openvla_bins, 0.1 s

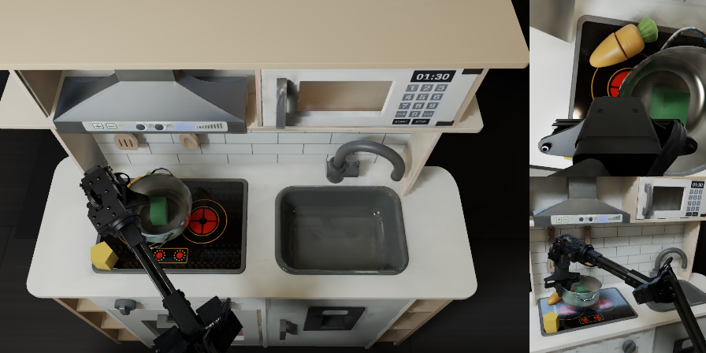R -244 59 849, -2 32 95, 99 -12 6, 7. Camera 842, -1 -49 -87

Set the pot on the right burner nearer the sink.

134 126 129 130 131 136 0
